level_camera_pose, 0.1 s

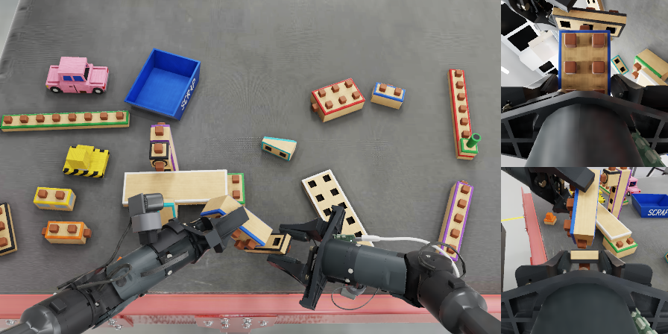R 76 728 241, -83 43 34, 36 -4 93, 31. L -17 693 272, 74 26 62, -49 84 24, 63. Camera 840, 3 88 47, 100 -3 0
R519682310417543534536496593031 L496673318574526562451584524063

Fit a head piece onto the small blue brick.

R519679310416541535536495593000 L496675318574528561450583523022
